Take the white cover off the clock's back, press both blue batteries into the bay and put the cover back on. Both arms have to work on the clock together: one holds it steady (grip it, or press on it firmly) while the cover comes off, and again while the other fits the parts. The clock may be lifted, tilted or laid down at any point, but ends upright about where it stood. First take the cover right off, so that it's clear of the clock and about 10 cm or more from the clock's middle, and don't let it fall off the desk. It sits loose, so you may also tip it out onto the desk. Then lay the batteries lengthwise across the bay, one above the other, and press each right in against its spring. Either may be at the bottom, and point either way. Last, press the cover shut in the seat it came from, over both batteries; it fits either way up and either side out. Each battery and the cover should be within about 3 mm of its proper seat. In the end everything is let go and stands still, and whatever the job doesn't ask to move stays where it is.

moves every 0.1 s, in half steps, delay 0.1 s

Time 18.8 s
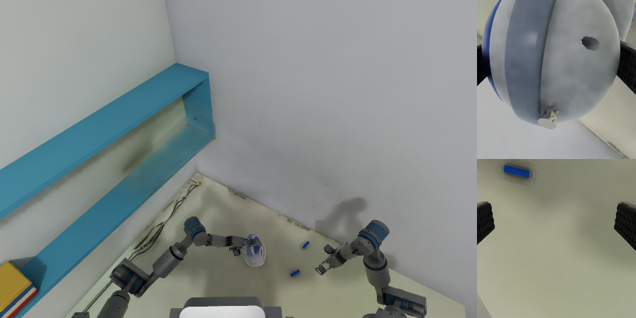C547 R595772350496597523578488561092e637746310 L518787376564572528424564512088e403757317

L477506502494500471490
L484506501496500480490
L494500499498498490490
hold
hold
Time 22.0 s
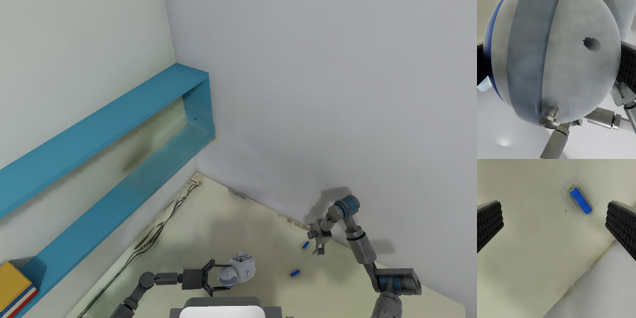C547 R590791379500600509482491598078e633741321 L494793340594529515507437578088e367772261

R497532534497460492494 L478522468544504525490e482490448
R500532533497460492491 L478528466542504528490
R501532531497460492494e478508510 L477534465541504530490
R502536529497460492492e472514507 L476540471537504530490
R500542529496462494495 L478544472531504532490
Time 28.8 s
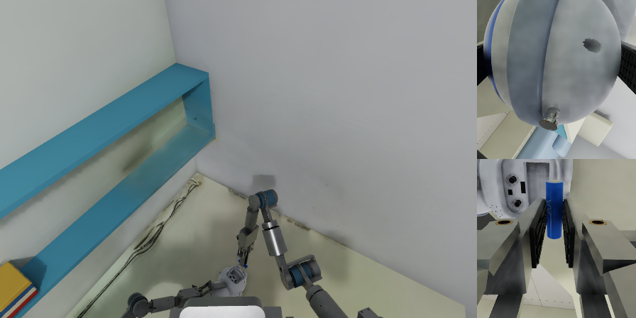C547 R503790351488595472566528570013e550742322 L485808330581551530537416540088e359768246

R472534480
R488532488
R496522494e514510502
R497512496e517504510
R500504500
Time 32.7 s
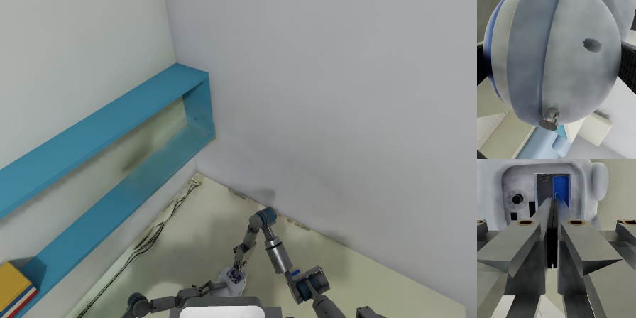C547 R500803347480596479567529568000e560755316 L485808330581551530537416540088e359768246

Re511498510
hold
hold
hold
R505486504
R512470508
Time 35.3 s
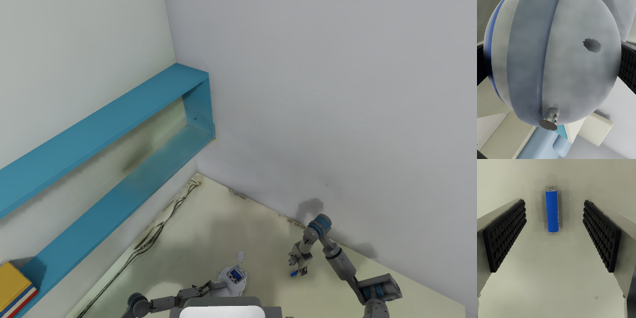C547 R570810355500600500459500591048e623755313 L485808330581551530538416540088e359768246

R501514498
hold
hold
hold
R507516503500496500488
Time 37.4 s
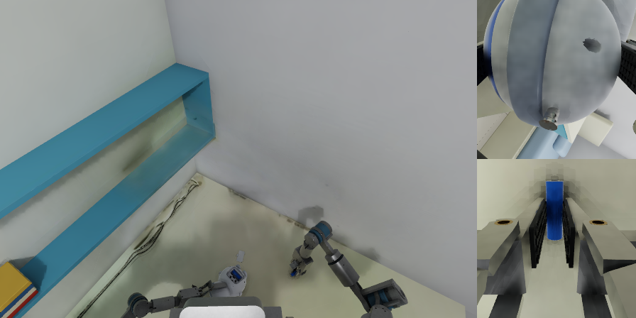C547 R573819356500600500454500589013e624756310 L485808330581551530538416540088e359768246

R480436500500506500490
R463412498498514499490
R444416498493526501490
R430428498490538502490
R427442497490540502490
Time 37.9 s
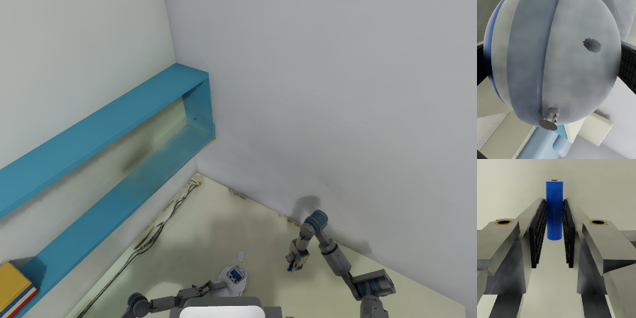C547 R560799355499600494478505597013e611753320 L485808330581551530538416540088e359768246

R427452495490540502490
R421460494490540502490
R417464494490540502490
R409468493490540502490
R402472492488542501490
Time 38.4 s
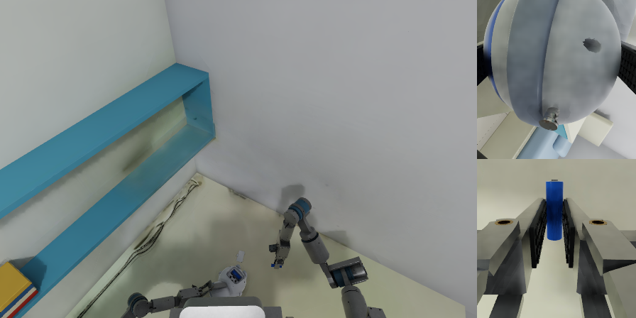C547 R538789353493599486519515597013e590750328 L485808330581551530538416540088e359768246

R407480492488542503490
R414486491489540504490
R418492491490540502490
R420496491490542502490
R414504491490542502490
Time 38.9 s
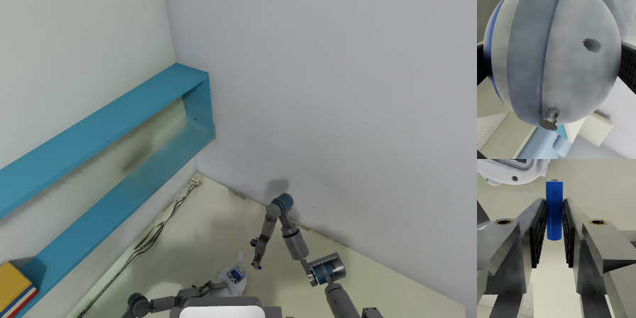C547 R516787351485597480556525579013e572749327 L485808330581551530538416540088e359768246

R408512488490540502490
R424528487493522501490
R441540486497506501490
R466536488
R488532492e508512493
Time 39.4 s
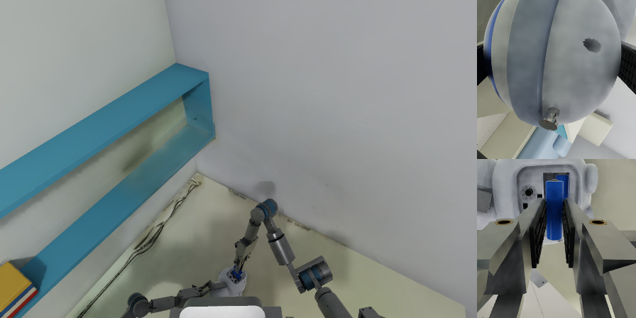C547 R500794348480596479567529568013e563750323 L485808330581551530538416540088e359768246

R494522493e512508499
R497512496
R500504500
hold
hold
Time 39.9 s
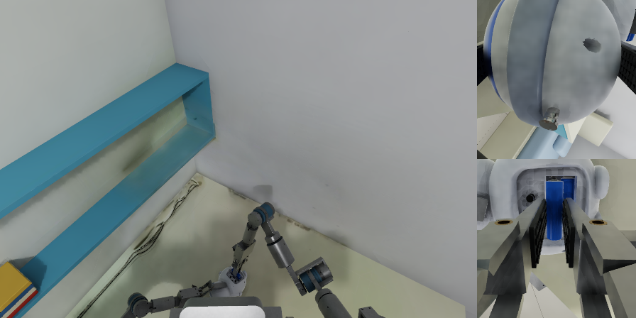C547 R499797347481596479567528568013e563752321 L485808330581551530538416540088e359768246

hold
R496512494
R495522491502498501490
R497520492
R498516495
R498508499
hold
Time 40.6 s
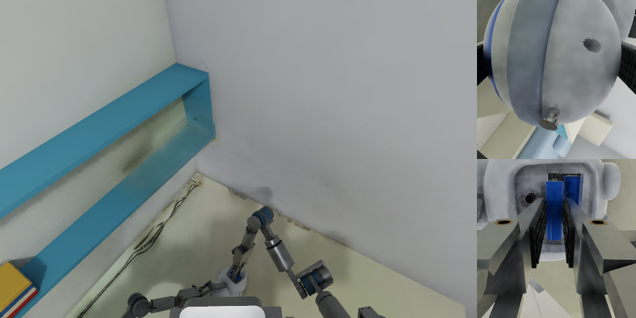C547 R498801346480596479567529569013e564754319 L485808330581551530538416540088e359768246

hold
hold
R500500500500500500514
R500500500500500500507
R500500500500500500505
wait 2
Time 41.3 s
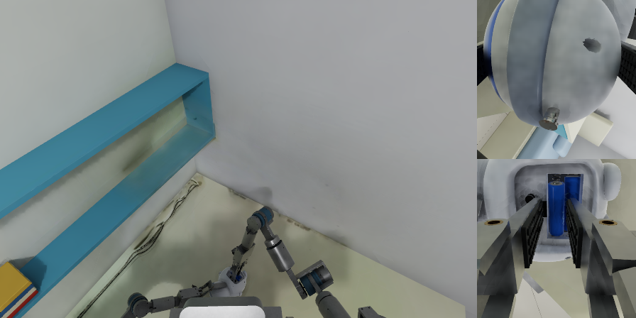C547 R498801346480596479566529569019e564754320 L485808330581551530538416540088e359768246

hold
R503484504
R506470507
R510482511500500500481
R512500517500500500481
R504514506500500500492
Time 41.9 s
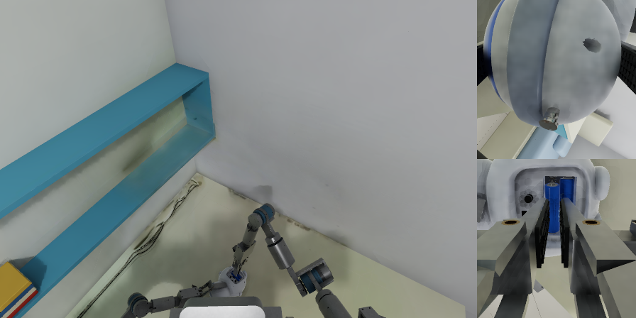C547 R500798348481596480566528569000e564753321 L485808330581551530538416540088e359768246

R495524496
R494522495
R495514496
R495512496
R496512494
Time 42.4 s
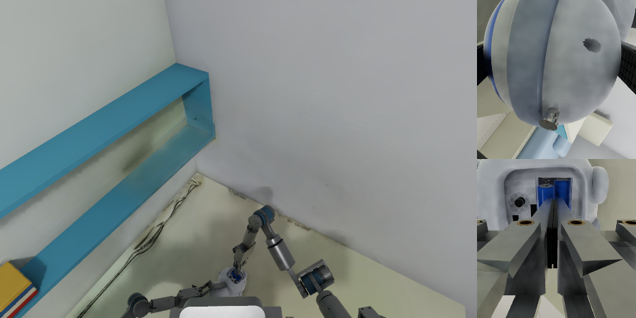C547 R499803347480596480567528569000e565754320 L485808330581551530537416540088e359768246

R497506496
Re508498506
Re508498506
hold
hold
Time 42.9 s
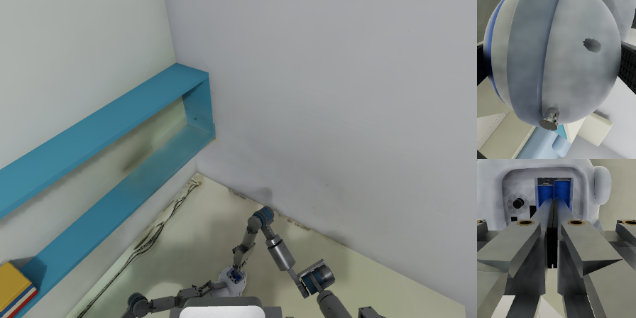C547 R499803347480596480567528569000e566753321 L485808330581551530537416540088e359768246

hold
R505486503
R507472508
R513448528501508498500
R518428546502514496500
R515446549502526492514
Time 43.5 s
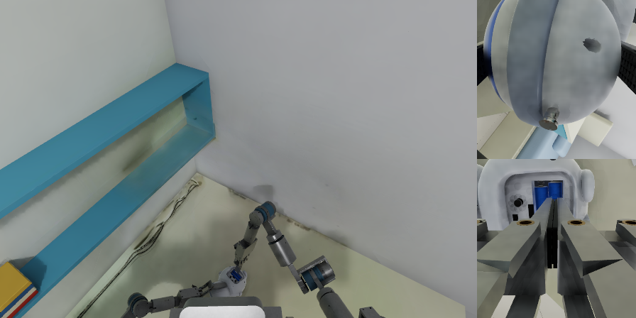C547 R502792354481596482573526563001e565749325 L485808330581551530537416540088e359768246

R511470547503538488508
R509486542503540488513
R506496540503540488507
R505504542505540489519
R507508543505540489515
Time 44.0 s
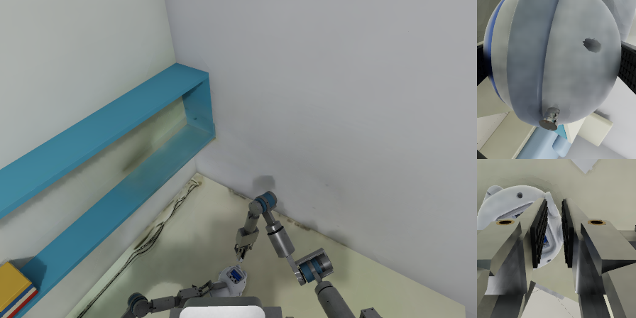C547 R504790364486599490593516534018e562743328 L485808330581551530537416540088e359768246

R506516540503540488523
R504522539502540490516
R504528535502542490521
R503532532503542488514
R502544529503538488518
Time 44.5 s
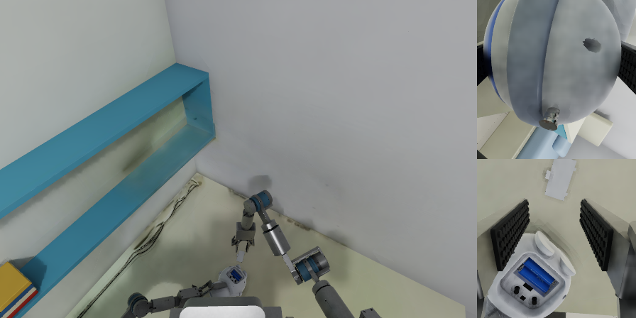C547 R505798375495600498599504491051e558742328 L485808330581551530537416540088e359768246

R502552529503538488512
R501558521503524493509
R499564511501510498500
R500548504
R500528500
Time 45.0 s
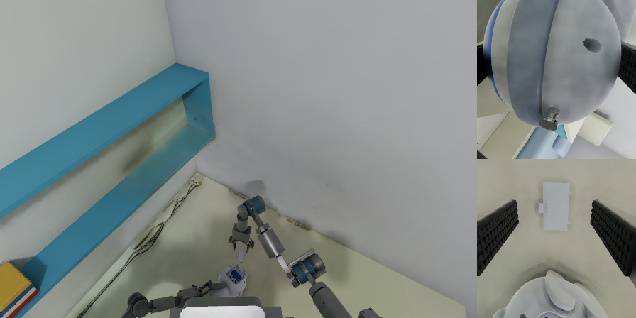C547 R505811379499600499597500475060e555743326 L485808330581551530537416540088e359768246

R500512500
hold
hold
hold
R498520490501502498495
R496540480501504498495
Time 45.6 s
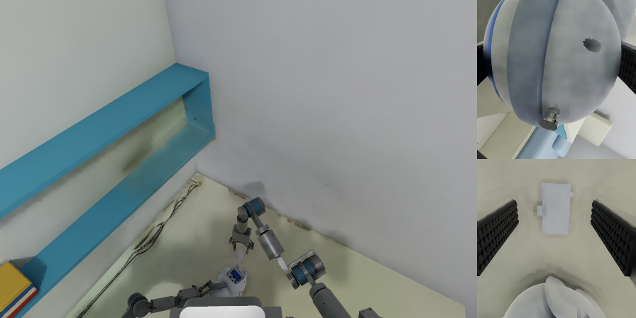C547 R505815378500600500596500474058e555745324 L485808330581551530537416540088e359768246

R497540483500502500492
R498532490500500500492
R500528496500500500492
R501526498500500500492
R501514498500500500492
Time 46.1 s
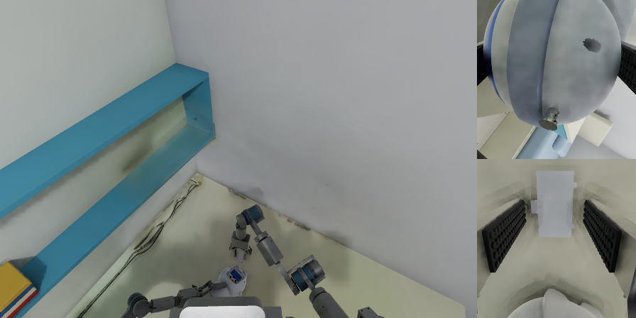C547 R504823376500600500596500473045e556748321 L485808330581551530537416540088e359768246

R500502500500500500492
R505502503500502500492
R501496503500502500492
R500498500500500500492
R500500500502500501492
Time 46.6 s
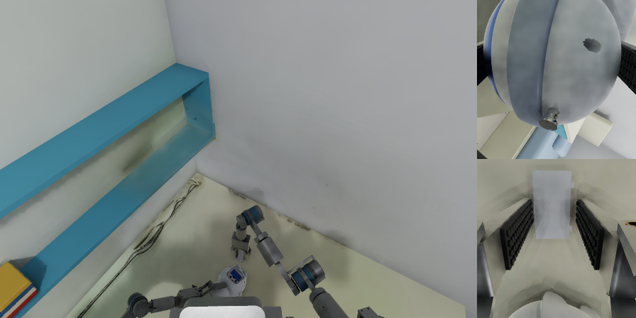C547 R505822376500600500596500473033e556749321 L485808330581551530537416540088e359768246

R500500500500500500492
R500500500500500500492
R499500502500500500492
R500502500500500500495
R500500500500500500495
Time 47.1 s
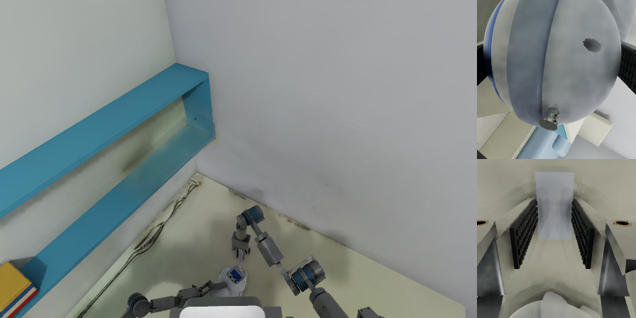C547 R505822376500600500596500473028e556749321 L485808330581551530537416540088e359768246

R500500500500500500506
hold
hold
hold
R500484500
R500468500
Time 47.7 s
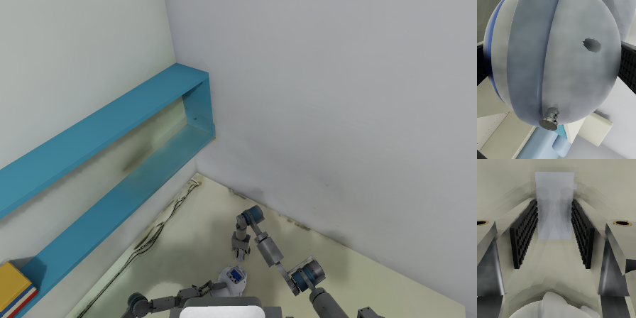C547 R505822376500600500596500473028e556748322 L485808330581551530537416540088e359768246

R499434493499494502500
R500406487498488504500
R500410480498474508500
R500422476498462510500
R500438471498460510500
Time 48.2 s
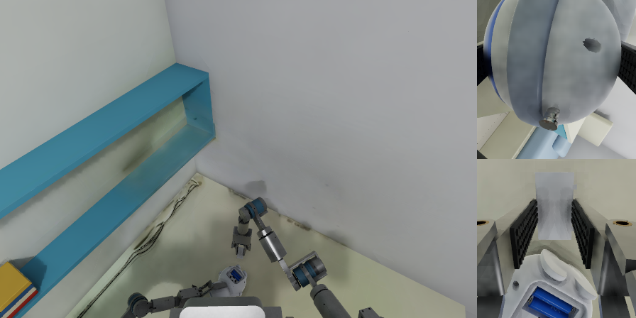C547 R504801372495600498600505492028e558745325 L485808330581551530537416540088e359768246

R500450471497460512500
R499458469497460512500
R499462464497460512500
R498470462497460512500
R498476462497460512500
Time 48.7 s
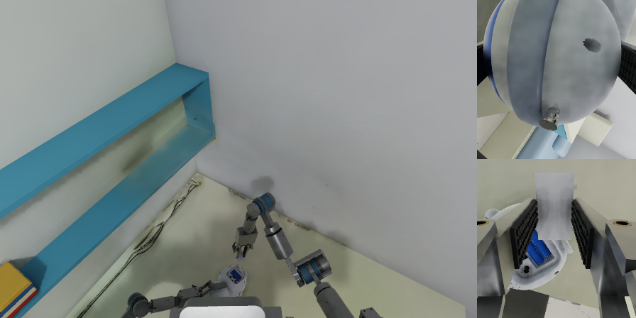C547 R504789363486599492593516532028e562745327 L485808330581551530537416540088e359768246

R497486463497460512500
R498492466495460511500
R496500465495458511500
R495508464498460510500
R491528463499474506500
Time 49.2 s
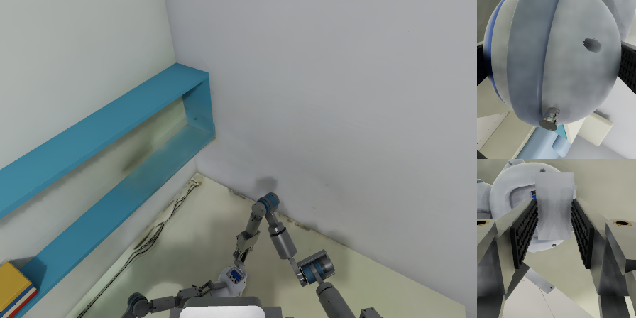C547 R502788353480596482571527564028e565747327 L485808330581551530537416540088e359768246

R489548462498486504500
R492544474499494502500
R494532489
R496520494
R497512496
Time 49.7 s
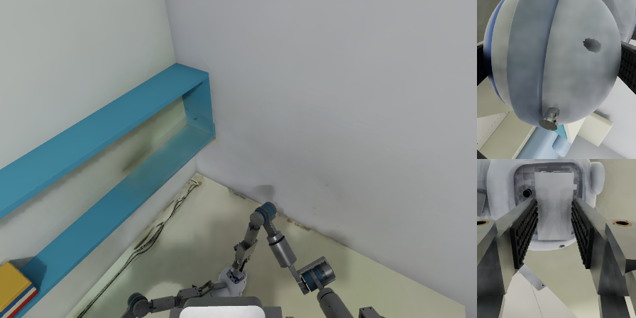C547 R501797347480596479567529569028e566752322 L485808330581551530537416540088e359768246

R500506500
hold
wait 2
R499508497
R499518493
R496518494
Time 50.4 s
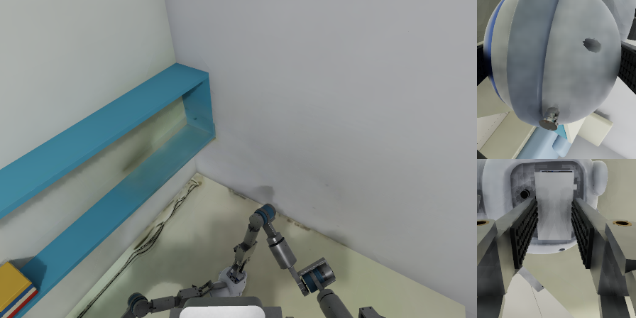C547 R500800346480596479567529569028e566753321 L485808330581551530537416540088e359768246

R495516496
R499508497
hold
hold
hold
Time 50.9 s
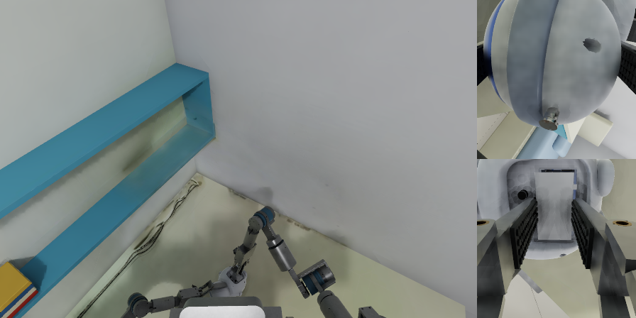C547 R500802346480596480567529569028e566754320 L485808330581551530537416540088e359768246

R500500500498500499514
R500500500500500500507
hold
hold
hold
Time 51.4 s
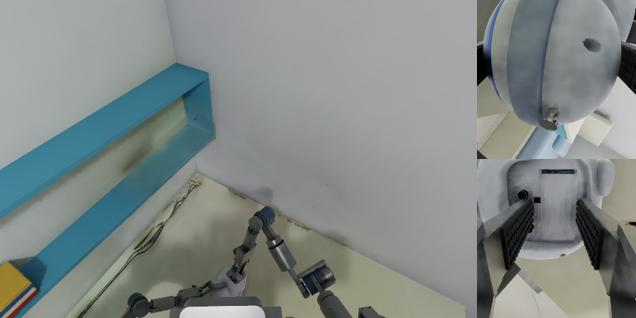C547 R500802346480596480567529569036e566754320 L485808330581551530537416540088e359768246

hold
R503488504
R506474505
R504482502500500500465
R501494498500500500465
R499508497500500500478
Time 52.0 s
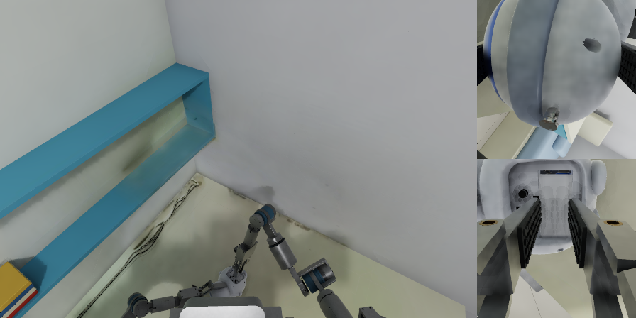C547 R501799347480596480567528569004e566754321 L485808330581551530537416540088e359768246

R497518496
R497518496
R496516498
R495510502
R492504507
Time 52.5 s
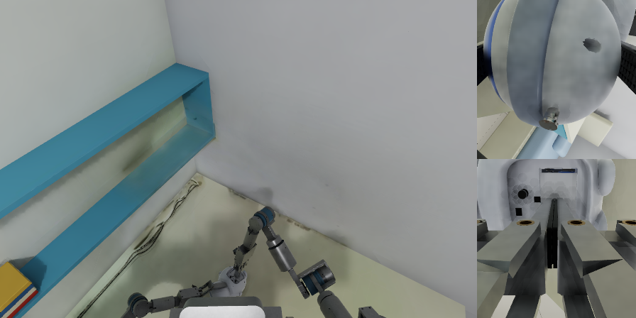C547 R500802346480596479567529569000e566754320 L485808330581551530537416540088e359768246

R491502509
R491502509
R498502508
R507504508
R511506505
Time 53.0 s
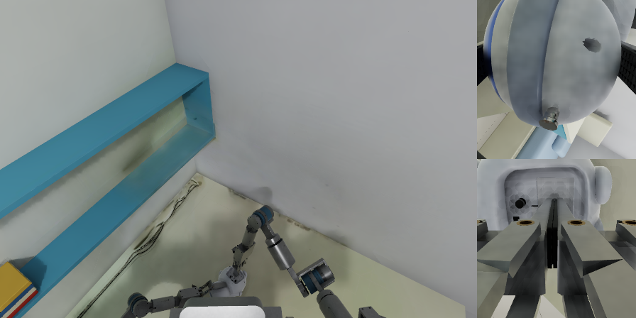C547 R499803348480596479567529569000e566754321 L485808330581551531537416540088e359768246

R513506506
R509504504
R504502502
hold
hold
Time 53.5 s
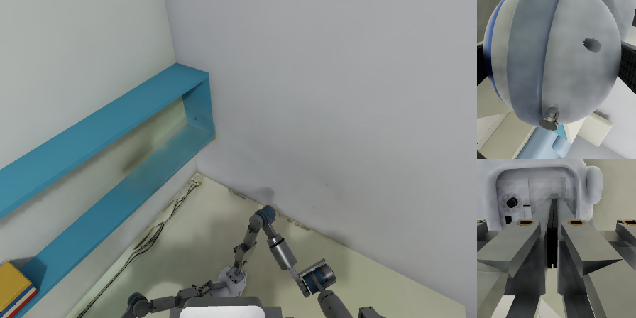C547 R500803349479596480567529569000e567753322 L485808330581551531537416540088e359768246

R503488504
R504474506
R494458513500500500520
R485448517500500500520
R490458513500500500540
R497474507500500500540
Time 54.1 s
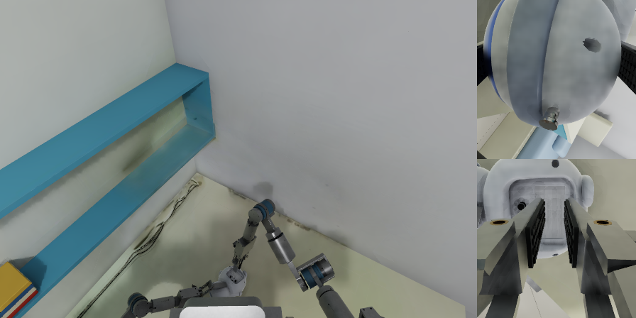C547 R499794352480596480567528569027e565749325 L485808330581551531537416540088e359768246

R498488504500500500533
R500496500500500500516
R500500500500500500506
hold
hold
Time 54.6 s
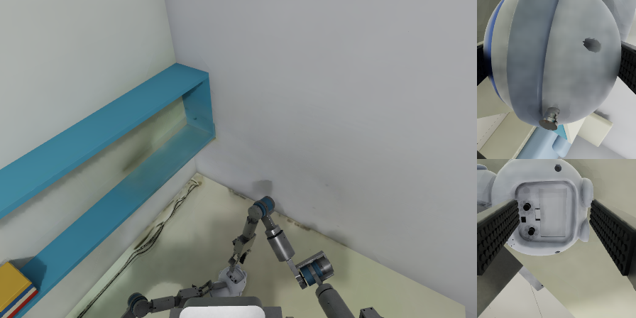C547 R500792352480596480567528569059e566747327 L485808330581551530537416540088e360769248

R516492503 L503492504
R532484508 L505486509497500501490
R557478515 L508468521495496506490
R577476520 L512450532491492509490
R582482523 L513446543487484514490
R582486523 L512448550478476518490
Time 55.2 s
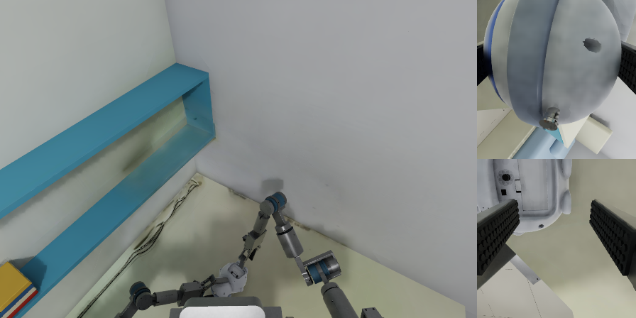C547 R515787356480596479567529569059e573747329 L487800335574560530540425552088e370772258

R583488521 L511456547475472521490
R585492522 L506468538473468520490
R577496520 L508470530475468517490
R567496518 L507474528474468514490
R545498512 L505478527471466511490
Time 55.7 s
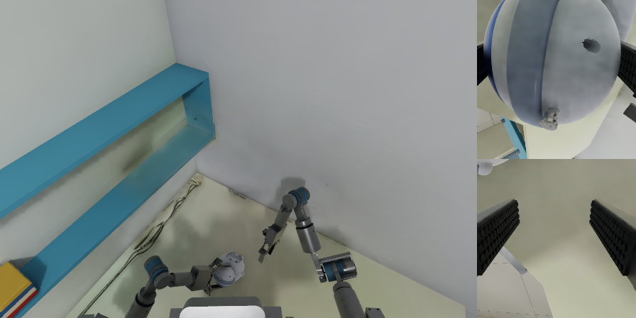C547 R535785361480596479567529569059e586747331 L489792345552580530530450581088e398775284

R525500507 L504480524469464510490
R512500503 L507480523472464507490
L507482523474462503490
L505486522475460502490
L505488522476460500490
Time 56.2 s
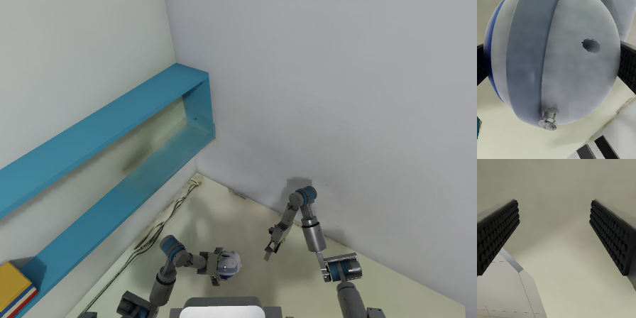C547 R539785362480596479567529568059e589746331 L489789351537590523498477597088e419767298

L504488520479458497490
L503490517480456495490
L504494515483456494490e514484518
L503496517485456495490e505488518
L501496516487456494490
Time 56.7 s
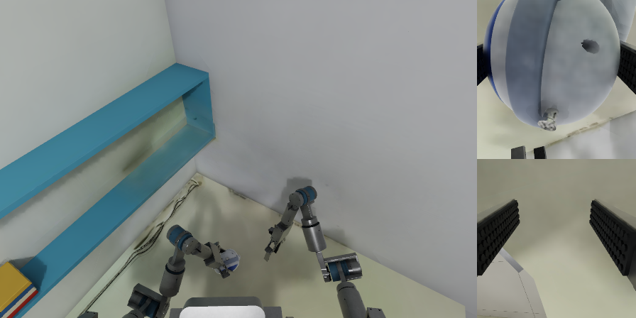C547 R539785362480596480567529568059e589746331 L490787356531593520456495590088e428763302

L500496515490454493490
L500498513494454495490
L500500513495452496490e501498503
L499500513497452496490e496498509
L496498514499454497490
